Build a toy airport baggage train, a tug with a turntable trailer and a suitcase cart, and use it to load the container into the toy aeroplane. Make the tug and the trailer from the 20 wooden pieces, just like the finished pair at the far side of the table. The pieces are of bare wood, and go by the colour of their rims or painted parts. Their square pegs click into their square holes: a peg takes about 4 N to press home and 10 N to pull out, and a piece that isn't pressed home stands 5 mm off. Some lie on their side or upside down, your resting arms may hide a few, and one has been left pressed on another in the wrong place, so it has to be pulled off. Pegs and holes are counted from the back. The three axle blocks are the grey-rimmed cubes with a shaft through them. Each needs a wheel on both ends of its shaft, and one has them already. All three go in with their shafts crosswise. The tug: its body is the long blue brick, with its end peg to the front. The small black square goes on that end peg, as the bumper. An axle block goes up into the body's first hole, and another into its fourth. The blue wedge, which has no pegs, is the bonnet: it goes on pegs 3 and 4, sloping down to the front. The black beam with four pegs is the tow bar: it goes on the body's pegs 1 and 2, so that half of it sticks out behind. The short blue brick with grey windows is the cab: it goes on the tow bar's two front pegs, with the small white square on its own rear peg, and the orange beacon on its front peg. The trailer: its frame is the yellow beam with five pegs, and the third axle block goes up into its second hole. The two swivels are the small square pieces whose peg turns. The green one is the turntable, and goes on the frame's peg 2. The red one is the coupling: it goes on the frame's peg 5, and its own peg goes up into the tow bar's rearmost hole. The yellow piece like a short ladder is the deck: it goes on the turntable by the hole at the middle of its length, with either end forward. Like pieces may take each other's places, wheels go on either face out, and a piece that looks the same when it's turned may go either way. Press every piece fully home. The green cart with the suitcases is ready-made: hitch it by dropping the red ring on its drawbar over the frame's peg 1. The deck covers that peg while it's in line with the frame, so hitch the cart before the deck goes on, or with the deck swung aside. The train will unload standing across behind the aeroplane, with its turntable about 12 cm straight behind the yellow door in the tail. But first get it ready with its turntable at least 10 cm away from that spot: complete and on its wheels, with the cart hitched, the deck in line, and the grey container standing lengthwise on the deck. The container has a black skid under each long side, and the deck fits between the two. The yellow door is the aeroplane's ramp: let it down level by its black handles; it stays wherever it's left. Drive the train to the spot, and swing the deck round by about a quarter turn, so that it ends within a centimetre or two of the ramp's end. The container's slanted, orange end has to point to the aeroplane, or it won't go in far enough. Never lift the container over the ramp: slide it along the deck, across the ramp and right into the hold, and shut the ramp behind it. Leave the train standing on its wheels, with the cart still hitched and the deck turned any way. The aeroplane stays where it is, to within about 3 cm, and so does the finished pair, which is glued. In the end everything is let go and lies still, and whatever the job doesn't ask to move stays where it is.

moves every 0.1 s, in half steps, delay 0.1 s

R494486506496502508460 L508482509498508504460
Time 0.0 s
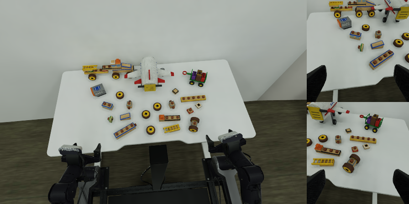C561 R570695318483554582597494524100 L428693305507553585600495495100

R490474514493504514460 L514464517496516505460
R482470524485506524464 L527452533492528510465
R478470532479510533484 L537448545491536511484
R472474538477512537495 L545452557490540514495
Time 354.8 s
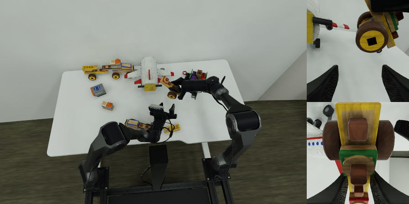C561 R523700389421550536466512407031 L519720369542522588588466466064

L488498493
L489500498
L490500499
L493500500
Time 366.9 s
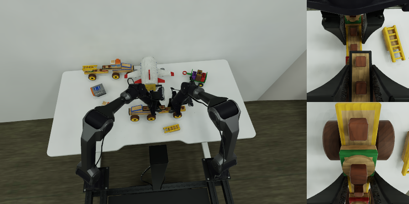C561 R523738373464593498510502400031 L508725368550586498505495400031

L504474517508496497490
L504474514507496496490
L506474513507496496490
L506474513505496497490
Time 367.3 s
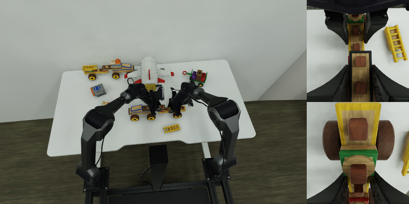C561 R523739373464593498510502400031 L507726368550587499506495400031

L505476511505498497490
L503480508
L501486502
L501490502
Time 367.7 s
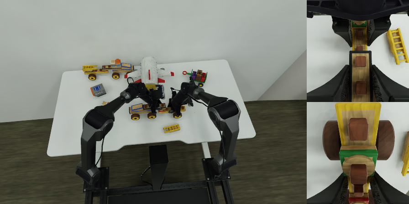C561 R523739373465593498510502400031 L508724370551586501507497400031

L500494500
hold
hold
hold
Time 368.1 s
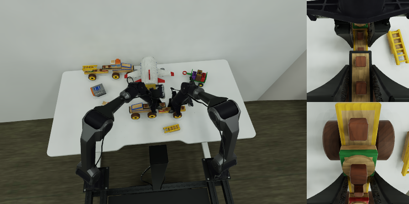C561 R523739373465593498510502400031 L508723370552586502507498400031

hold
L496508498
L493512497498498501490
L492516496497498502490
L489520495
L492518498
L494518499
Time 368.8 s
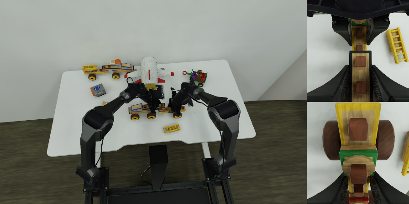C561 R523739373465593498510502400031 L507724369551586501507497400031

L498512501
L500510500
L500510500
L500510500
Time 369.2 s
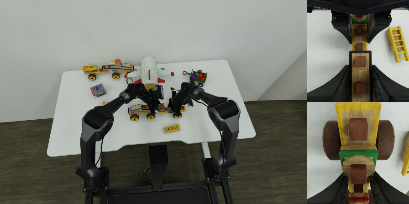C561 R523739373465593498510502400031 L507725370551586501508497400031

L499510498
L499508498
L500506500
hold
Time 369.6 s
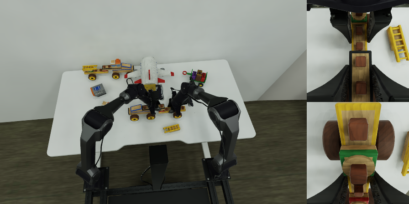C561 R523739373465593498510502400031 L507725369551586501508497400031

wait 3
L501502497
L499500496
L499504496
L501506497
L502508499
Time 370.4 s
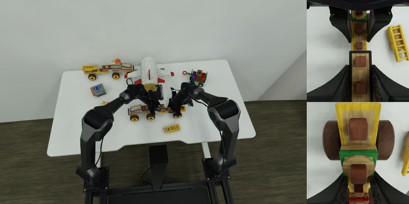C561 R523739373465593498510502400031 L506726369551586501508497400031

L502510499
L502508499
L502506499
L503502498
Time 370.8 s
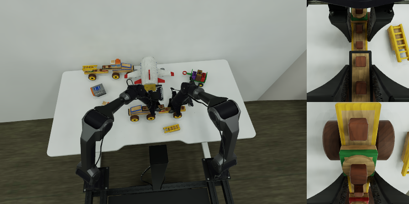C561 R523739373465594498510502400031 L507727369551586501508497400031

L502502499
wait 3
R501496504500502500490 L498510497498500501490
R500490507501502502490 L495520496497500502490
R500492507 L495516496
R497488509 L494522494
R493484512503502505490 L491528494493500504490
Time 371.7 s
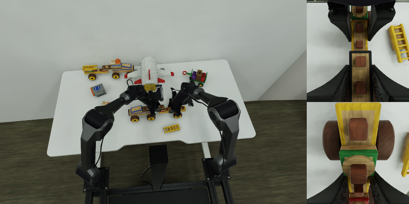C561 R524739373465594498510502401031 L507728369551586502508497400031

R493482512503502505490 L490532492494500506490
R492480513504502507490 L489534491493502507490
R491476515504504507490 L489538491493502507490
R491474515506504506490 L488542489491502508490
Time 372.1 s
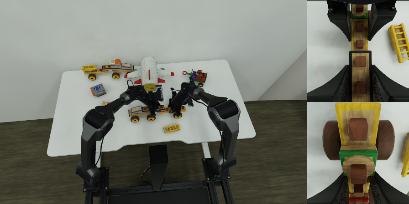C561 R524739373465594498510502401031 L507729369551586501509496400031

R489474517504504507490 L486540490493502507490
R489474517507502507490 L488536489493500507490
R491472515507502507490 L488536489493500507490
R489472517507502507490 L488536489491500508490
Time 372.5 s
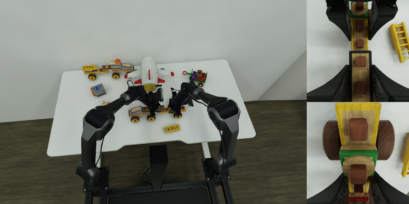C561 R524739373465594498509501400031 L507730369551586501508497400031

R491472515506502506490 L487536487491500508490
R491472515506502506490 L487536487490500507490
R491474515506502506490 L488534489492500506490
R491476515506502506490 L488532489493500507490
R492478513506502506490 L487532487493502507490
R491480508503500505490 L487532484491502508490
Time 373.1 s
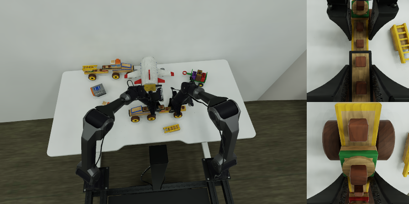C561 R524739373465594499509502400031 L507729370552586503509497400031

R492482506 L489532483491502508490
R492484506 L489532483491502508490
R493488504 L489534483490502507490
R493490504 L488534482490504507490
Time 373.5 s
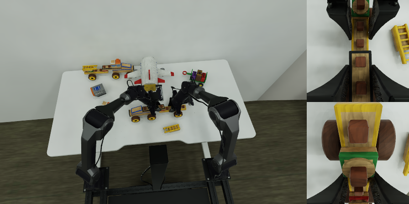C561 R524738374465594499509502400031 L507729371552585503510498400031

R495492503 L490536481491504508490
R495494503 L490538481491504508490
R496496501 L490538478489504509490
R496498501 L490538478489506509490
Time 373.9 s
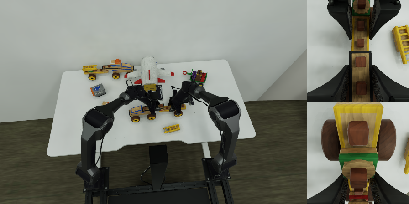C561 R524737375464593500509503400031 L506729371552585504511498401031

L492538477489506509490
L492538477489506509490
L492540477489506509490
L492540477489506509490
R500508493499500498490 L496526479493506507490
R503514491496500498490 L501516483494504506490
R504520488495500496490 L502508484496504505490
R507524486494498494490 L503504486497504502490
R509526485494498494490 L506500487
R509526485494498494490 L507498488498506501490
R507530486494498494490 L506502487
R507534486494498494490 L506506487
R507536486494498494490 L506506487
R507538486494496494490 L506508487
R509540485494496494490 L506510487
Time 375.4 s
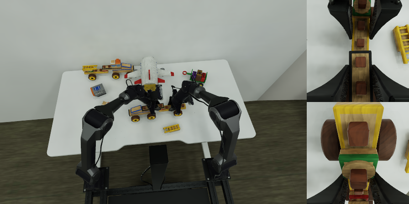C561 R523737375463593500508503400031 L506728372552585504511498401031

R509542485494496494490 L506512484
R509544482493496493490 L506514484
R509546482491496494490 L508516483
R511544483493496493490 L509514485
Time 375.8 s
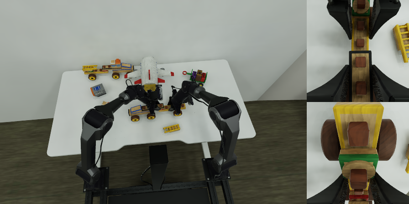C561 R523737375463593500509504400031 L506728372552585504510499400031

R511542483493498493490 L509514485
R511542483493498493490 L509512485
R511542483493498493490 L509514485
R511542483493498493490 L509514485
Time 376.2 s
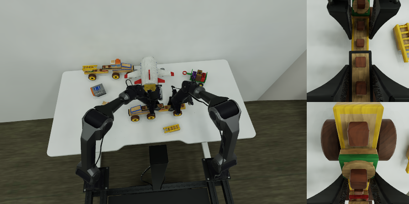C561 R523737375462593500509504400031 L506729372552585504510499400031

R511540483493498493490 L509512485
R512536485493498493490 L509510485
R513530487493498493490 L512508485
R514524488494498494490 L511504488
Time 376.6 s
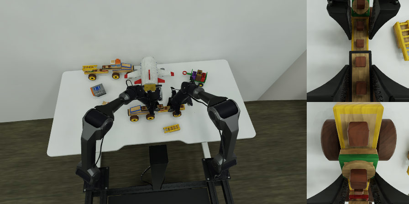C561 R522739374462593500509503400031 L505730371551586503509498400031

R513516491494498494490 L511498491
R512516490495498496490 L511498491
R511514491495498496490 L511498491
R512514492 L511498491
R509512492 L509498489
R508512494 L509498489
R503506498499500498490 L506500494497500499514
R500500500500500500490 L500500500500500500513
L488484501500498500510
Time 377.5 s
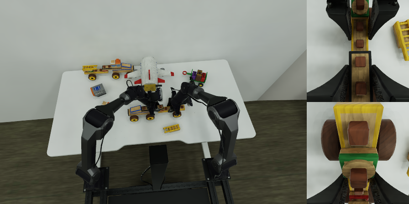C561 R522740374462593499509503400031 L506731370551586502508498400037

L472462509
L465452509
L468454509
L473462510
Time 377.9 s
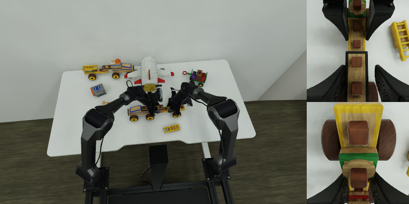C561 R522740374462593499509503400031 L505730370551586501509496400043

L479472512
R500500500500500500514 L481474510
R500500500500500500513 L481474510
R500500500500500500510 L485478510
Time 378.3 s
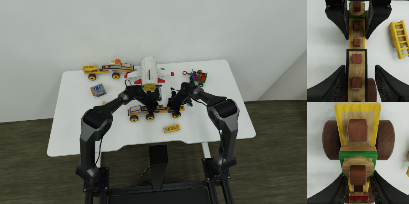C561 R522740374463593498509502400038 L504728369551586501509496400043

R499492506 L489488509
R497488507 L494494509
R496490505 L499496506
R499480506 L501498504
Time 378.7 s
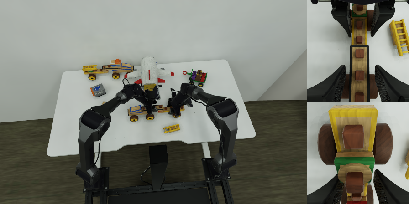C561 R523741373463593497509501400043 L502726370551586502510497400043

R503474505 L502498503
R505472504 L502498503
R508472504
R511474505
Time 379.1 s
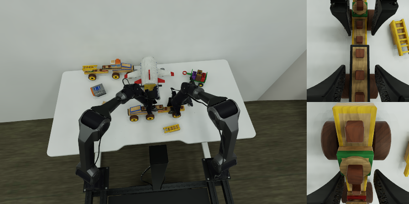C561 R523739373463593498510502401043 L502726370551586502510497400043

R511474505
R511474505
R508478504
R506484506
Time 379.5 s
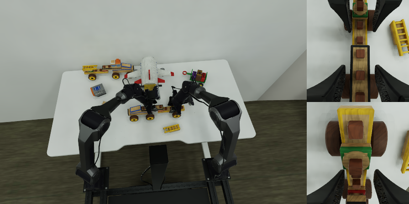C561 R524736373463593498511502401043 L502726371551586503510497400043

R505488504
R505490504
R505490504
R503490505
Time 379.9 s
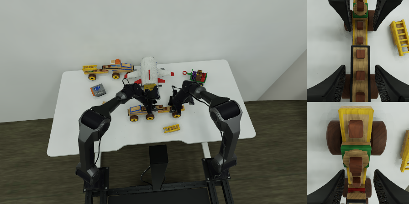C561 R524736373463593498511502401043 L502726371551586503510498400043

R503492505
R502494503
hold
hold
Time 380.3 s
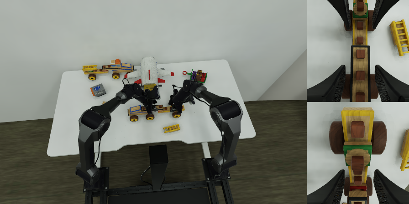C561 R524735374463593499510502400043 L502726371551586503510498400043

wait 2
L483476499503504505500
L465450502508508509500
L442442503513512516506
L426444504513512520506
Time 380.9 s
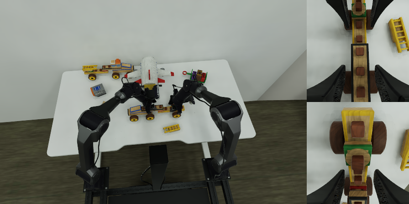C561 R524734374463593499510502400043 L500722370549587504506501400044

L417456505514512524500
L412466505513512527500
L411472506513512530500
L412476505510510529500
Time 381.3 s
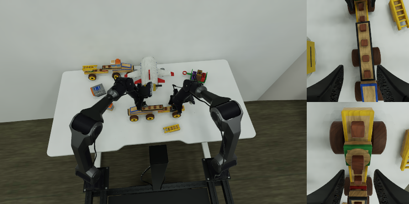C561 R524734374463593499510502400043 L485714372536593508498510400048

L411482506509510532500
L409488507509508532500
L413492510508508531500
L413502510507508532500
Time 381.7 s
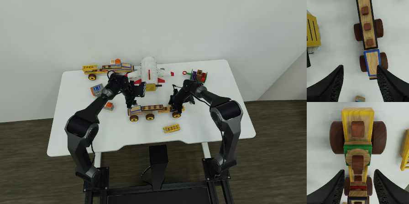C561 R524734374463593499510502400043 L474711373522597511492513401048

L410512509504508536500
L416516507502506532500
L415524506499506534500
L413532507497508535500
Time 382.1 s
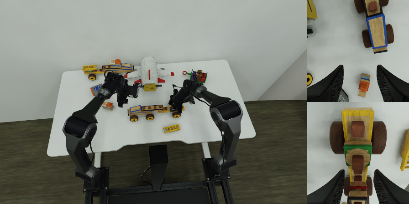C561 R524734374463593499510502400043 L461712376505599515485515402048

L424534505498508533500
L425546506493510533500
L425556509492510534500
L425556509490510533500
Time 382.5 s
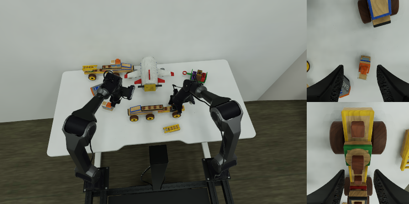C561 R524734374463593499510502400043 L449716377489598514479512403048

L430564510491510530500
L438566512492510524500
L448566513493510519500
L456556510494508516500
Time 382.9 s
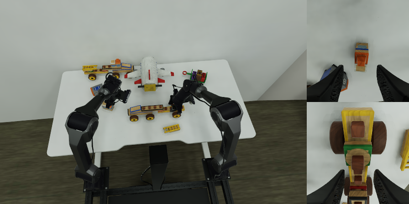C561 R524734374463593499510502400043 L439724379475596511473504404048

L467550508495506511500
L476544504496504508500
L482542502496502505500
L486536500495502503500
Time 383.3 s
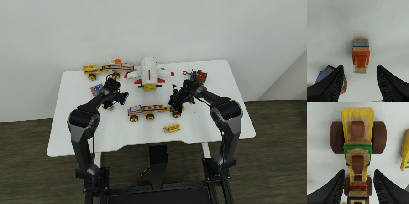C561 R524734374463593499510502400043 L434731381470595510471501404048

L486532500495502503500
L486530500495502503500
L487530499
L487530499
